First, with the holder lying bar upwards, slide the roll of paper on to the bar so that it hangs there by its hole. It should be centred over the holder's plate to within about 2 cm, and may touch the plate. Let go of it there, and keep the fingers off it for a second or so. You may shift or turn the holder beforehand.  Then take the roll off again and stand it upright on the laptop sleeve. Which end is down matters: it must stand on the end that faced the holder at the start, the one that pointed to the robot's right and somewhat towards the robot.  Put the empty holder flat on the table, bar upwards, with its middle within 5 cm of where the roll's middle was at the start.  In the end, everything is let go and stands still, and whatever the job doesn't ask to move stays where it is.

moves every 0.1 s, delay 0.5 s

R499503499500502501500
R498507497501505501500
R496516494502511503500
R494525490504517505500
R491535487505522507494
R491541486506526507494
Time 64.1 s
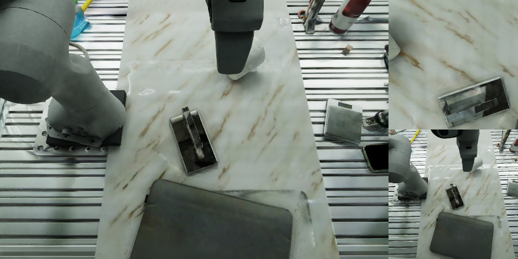C567 R512592329499600499503499400079e397507327

R491544486507528508495
R491544486507528508500
R491543486507528508500
R491543486506528507500
R491543487506529507495
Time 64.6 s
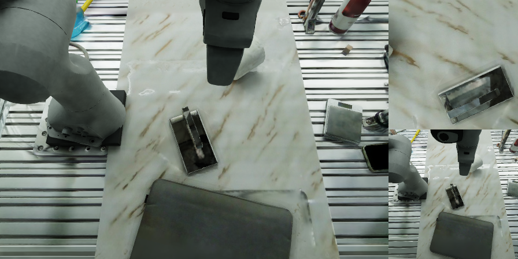C567 R510597326495600502488501401071e399506328

R491543487506529508495
R491543487506529508495
R491543486506529508500
R491543486506529508500
R491543486506528509500
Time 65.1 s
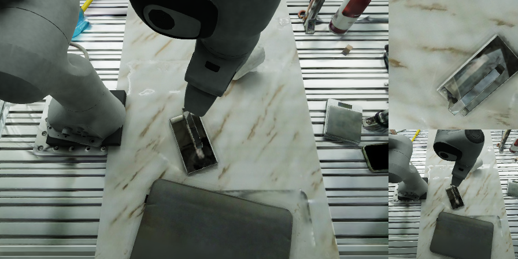C567 R507611321487598512456505410069e409503329

R490544486505528509496
R491544486505528509500
R491545489504526508494
R491543492504522507500
R492538494503518506500
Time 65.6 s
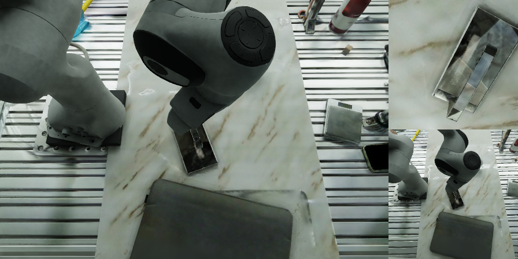C567 R504625316485596524428506431061e422501327

R493532496502514505500
R495526499501509503500
R497521501501505502500
R499518502
R500516504
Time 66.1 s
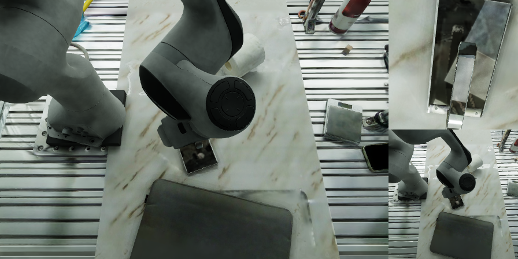C567 R501639312486592535410503456054e437501323

R501515504
R501514505
R501514505
R501512504
R501510503
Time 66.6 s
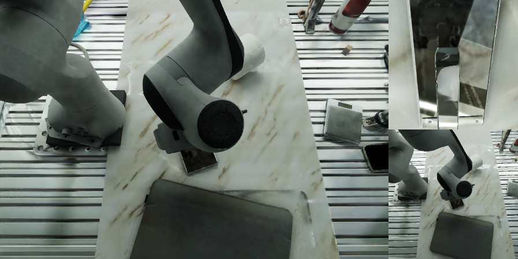C567 R498646312486591538406500465054e446502321

R501508502
R502506502
R502505502
R502505502
R501504501
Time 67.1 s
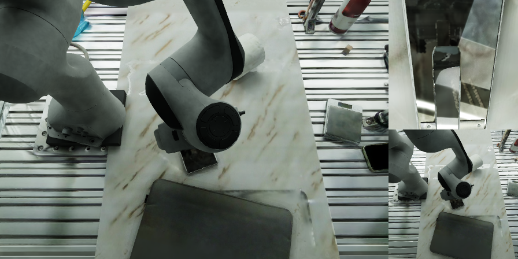C567 R498649313486591539406500466054e450503321

R501503501
R500502500
hold
hold
hold
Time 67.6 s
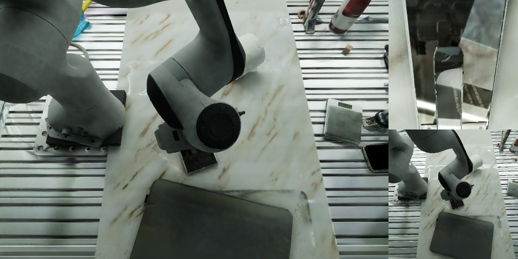C567 R498650313486591539406500466054e451503321

hold
R499505502
R498510503
R498514504
R497512504
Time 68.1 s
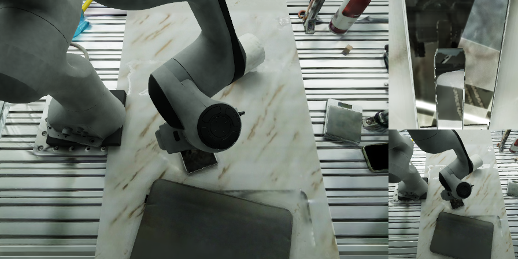C567 R498651313486591538406500465054e453504321

R497512503
R499510503
R499510502
R500510502
R499511502
R500509502
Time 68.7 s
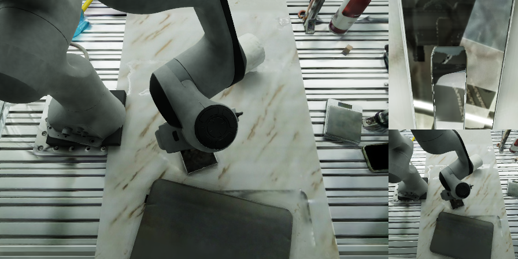C567 R498654314486591539406501466054e456505321

R500506501
R501504501
R501502500
hold
hold
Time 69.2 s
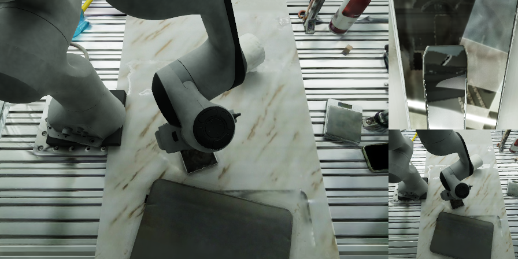C567 R497657315486591539406500466054e460506321

R500500500500500500495
R500500500500500500495
R500500500500500500491
R500500500500500500491
R500500500500500500495
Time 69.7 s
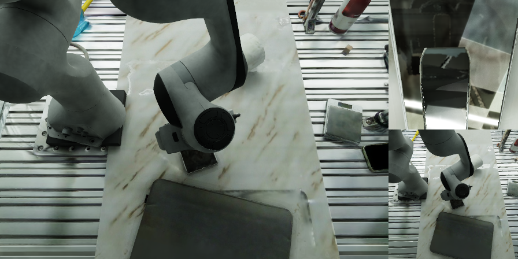C567 R497659316486591538406500465054e462507321

R500500500500500500491
R500500500500500500491
R500500500500500500491
R500500500500500500492
R500500500500500500491
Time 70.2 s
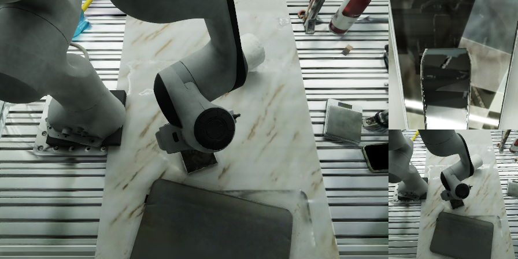C567 R497659316486591538406500465034e462507321

R500500500500500500492
R500500500500500500495
R500500500500500500495
R499498501500496500506
R499496502500491500500
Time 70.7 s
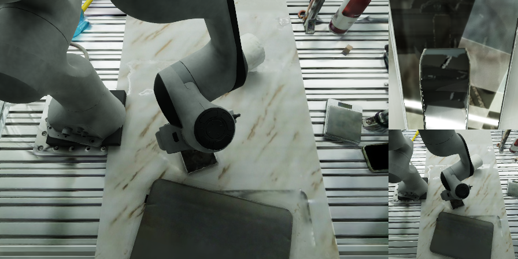C567 R497659316486591538406500465017e462507321

R498493503500484500500
R497490504500478500500
R496490504500475500500
R495490504501473500500
R494490504501473501500
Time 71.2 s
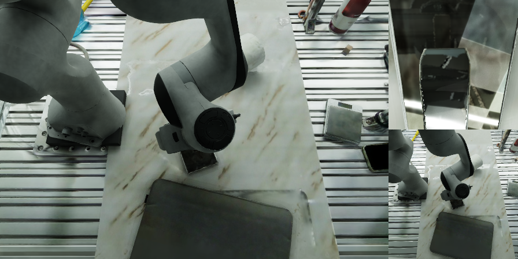C567 R497659316486591538407500464017e462507321

R494490503502473501500
R495490503502473501500
R495490502502473501500
R495490502501472501500
R495490502501472501500
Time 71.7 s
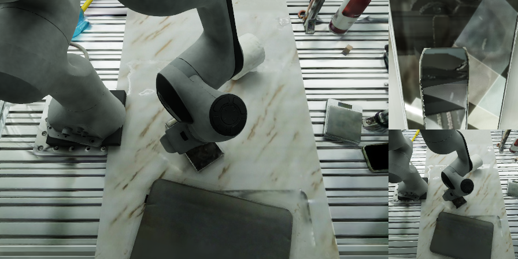C567 R497659317476592531420500440017e462507322

R495490502501473502500
R494489502501473502500
R495489501500473502500
R495489501500472502500
R495489500500472501500
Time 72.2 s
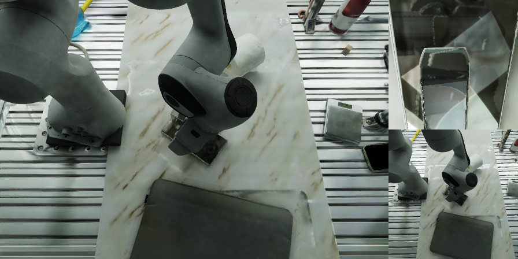C567 R496658318467592522445500416017e463507323

R495489500500472501500
R495490499500473501500
R495490498500473501500
R494490498499473501500
R494490498499472501500
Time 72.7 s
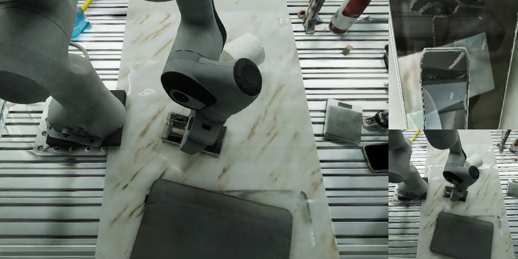C567 R495658320462592509477500403017e463507325

R494491498499472501500
R493491498499472501500
R493491497499473500500
R494491497499473500500
R494491497499472499500
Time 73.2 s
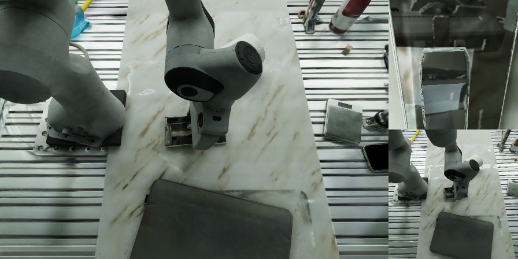C567 R495658321460592496511501401017e463507326

R494492498499472499500
R495495498499473498500
R495498498499473498500
R495497497499480499500
R495498496499484499500
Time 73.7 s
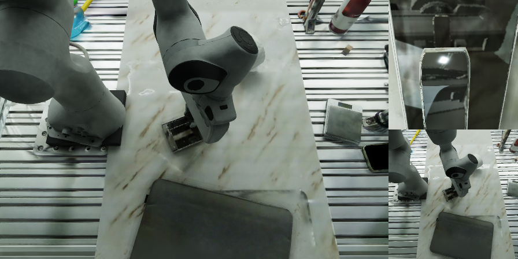C567 R495658321462591483544502410017e462507327

R495500496499486499500
R495500495500489499500
R494500495500493499500
R494500495500496500500
R493500494
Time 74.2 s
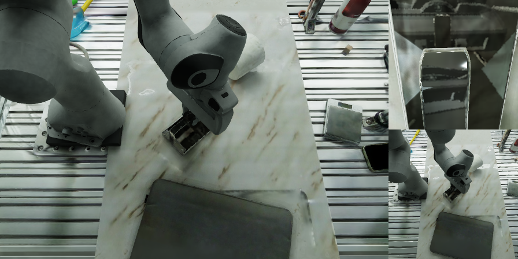C567 R495659322470591472570501428017e462507328

R493500494
R493500494
R493500495
R494500496
R494500496
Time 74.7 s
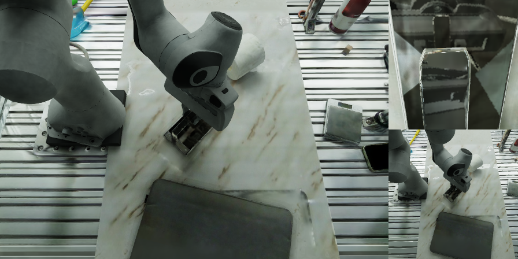C567 R495659322473591470576500435017e462507328

R495500497
R496500498
R497500498
R497500499
R497500499
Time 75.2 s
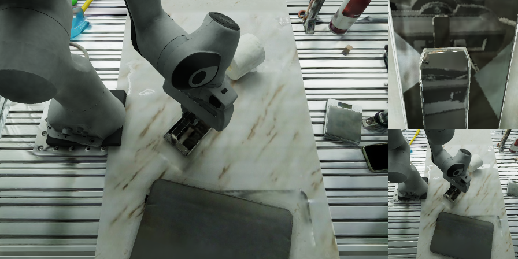C567 R495659322474592469578500437017e462507328

R498500499
hold
R499500499499501500538
R499500500499501500538
R501499500499501499527
R505498500499501499506
R507498500
R507498500
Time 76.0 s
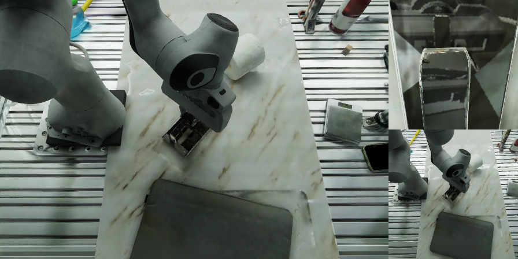C567 R494659321474591469577501437022e461506328

R506498500
R505499501
R502499501
hold
hold
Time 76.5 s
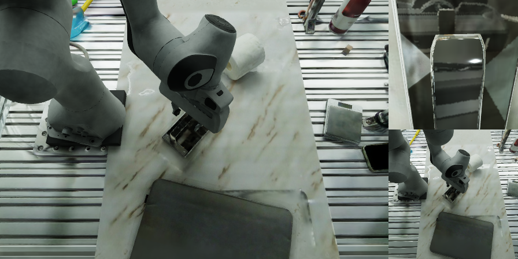C567 R492659321473591469577501436056e461506328

hold
R501490503
R503479505
R510468512
R515459518502500499500
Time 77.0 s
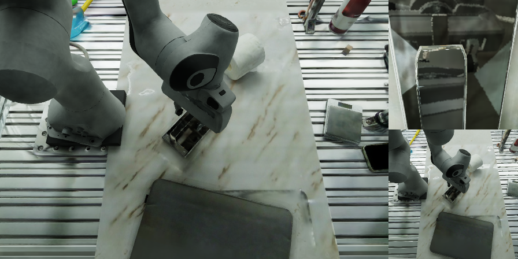C567 R494659321474591469577500436056e461506328

R522464527503500498500
R525473533503501498500
R526482536504502499500
R527490537504503500500
R529494537504503500500
R530496536504503501500
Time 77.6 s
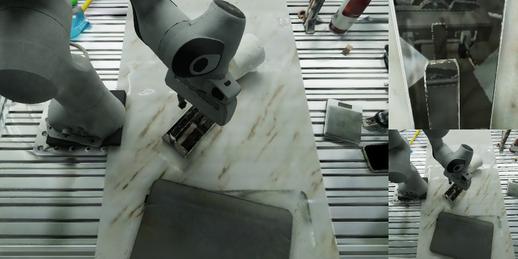C567 R497652324474591468576499435056e455504329

R531498537503504501500
R532500538503505501500
R532501538503505501500
R532501539503506501500
R532501539503506501500
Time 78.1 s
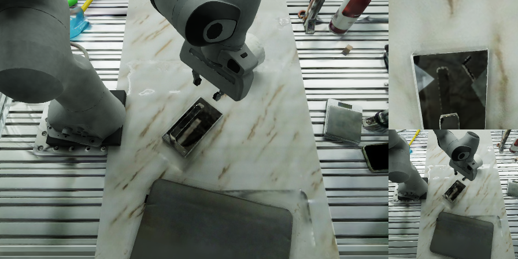C567 R507644338478593471574497432056e451503332

R533501538503506501500
R533502539503506501500
R534503539503506500500
R533503539503506500500
R534504539502506501500
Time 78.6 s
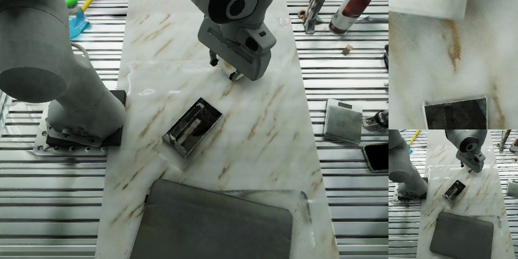C567 R519642352479594475571497429056e456505336

R534505539502505501500
R534505538503505501500
R533507537503505501500
R530508533503505502500
R527509528502505502500
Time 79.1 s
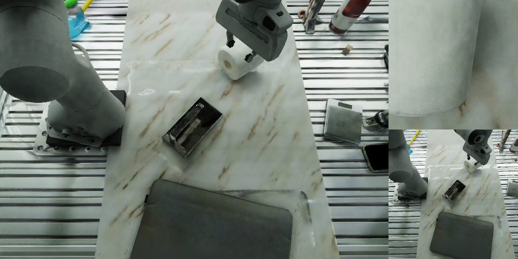C567 R530641366480596479567497426056e464508340

R523509523502504502500
R519508519502504502500
R516507515502503502500
R513506513502503502500
R511505511502503502500
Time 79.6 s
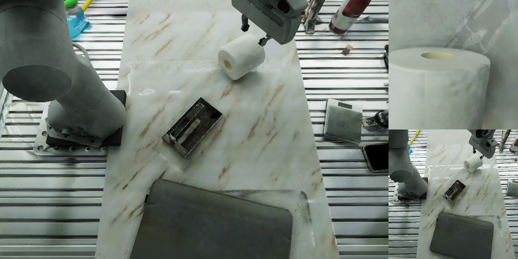C567 R540640378481596481564497423056e471513344

R510505510502503502500
R510504509502502501500
R509504509502502501500
R508504507502502502500
R506504505501502502500
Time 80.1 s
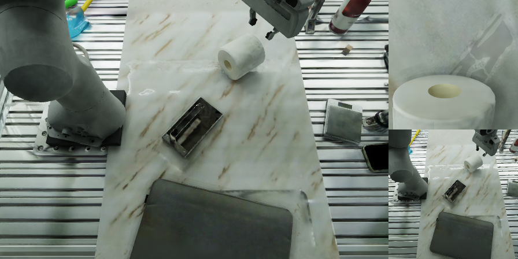C567 R546642385481597482562498421056e476517347

R505504503501502502500
R503504502
R503504501
R502504500
R503504500
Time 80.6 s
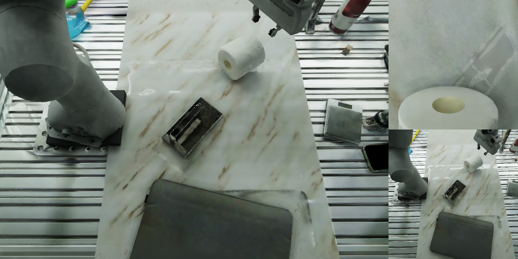C567 R548642388481597483561498421056e478519348

R502503499
R502501499
R502500498
R501499498
hold
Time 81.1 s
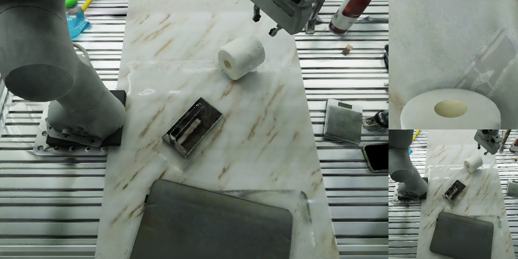C567 R549642389480597484560499420056e478519348

hold
hold
hold
R499509500
R499519499
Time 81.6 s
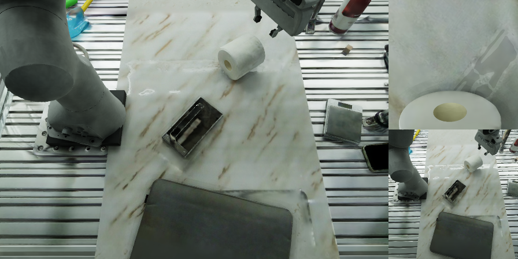C567 R550643389479597484559499419056e479520348

R498532499
R499542500
R498542498
R495538496
R489525494501495497500
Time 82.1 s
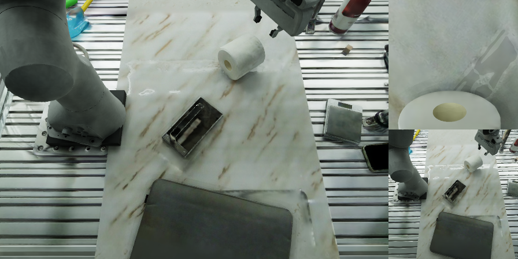C567 R549644389479596484560500420056e480521348

R483513493500490497500
R479504491500486496500
R478500490500484496500
R478496490500484496500
R480495491500486496500
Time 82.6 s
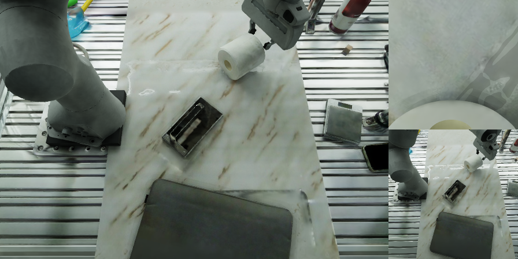C567 R547656388476596485559502419056e484525350

R483494492500489496500
R485494492501491496500
R486495492501492496500
R486495492501493496500
R487496491500493496500
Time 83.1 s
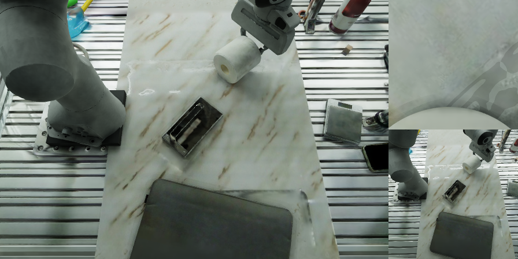C567 R542660385478596482570502429056e484525350

R489496493500494496500
R492496495501496496500
R494496496501497496500
R496496497501497496500
R496496497501498496500
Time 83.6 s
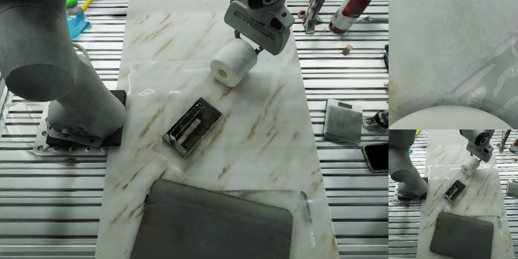C567 R538659383480596480576502435056e482522349

R496496497501498497500
R496497497500498497500
R497497497
R498498498
R500499500
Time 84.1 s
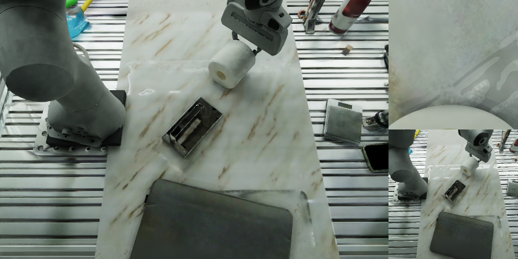C567 R537659382481596480577502436056e481522349

hold
R501501502
R501502502
R501502502
R501502501
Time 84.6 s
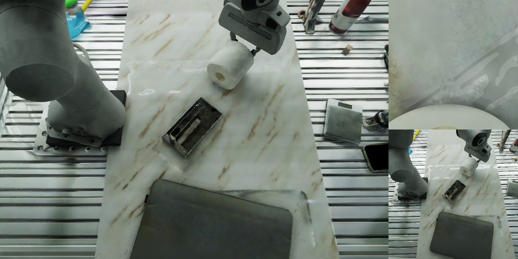C567 R536658381484597479579500439056e479520348

R501502501
R501502501
R501502501
R503502505498500503500
R505503509495500505500
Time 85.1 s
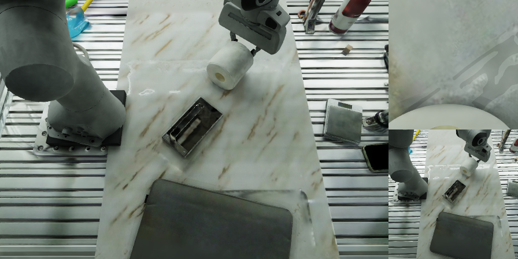C567 R536658381485597479579499438056e479520348

R503504510489500509500
R501504510484500513500
R498505509481500515500
R497506510479499516500
R498507509479499516500
R498508509478499516500
R499508508478499516500
R500507508478499516500
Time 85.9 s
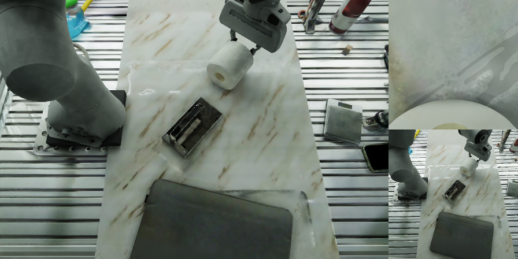C567 R535658383477593471578500438056e481523351

R500507508478499516500
R500506509478499517500
R500506509478499517500
R500506510478499517500
R500506510478499517500
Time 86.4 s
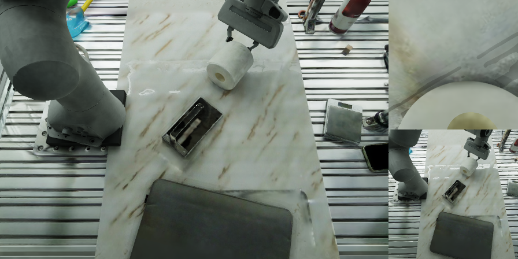C567 R531659384460576449579500439056e487533359

R499506511478499517500
R499506510481499515500
R499505509484499513500
R501503508490499509500
R503500507495499506500
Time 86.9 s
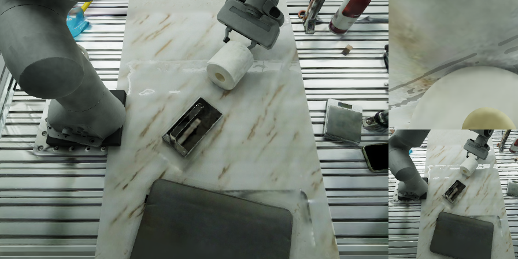C567 R529660385448551432579500439056e492548367

R504497507498499504500
R503494506499499503500
R502494505499499503500
R501494505499499503500
R500497505500499503500
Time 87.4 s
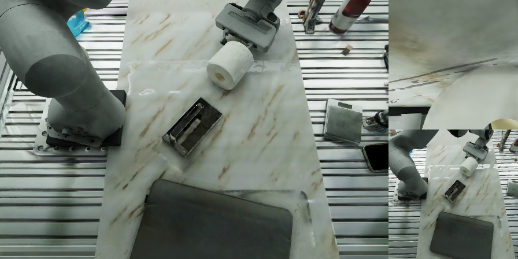C567 R527662386442529424579499439056e495564374

R499499504
R498501503
R498501501
hold
hold
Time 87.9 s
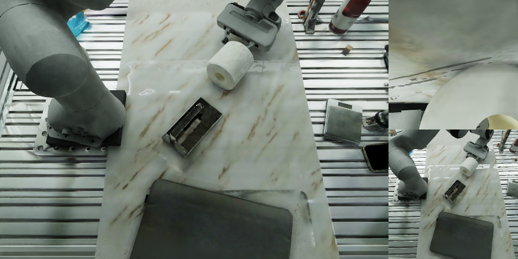C567 R528661387442527423580498439056e495567375

hold
hold
hold
hold
R498499497
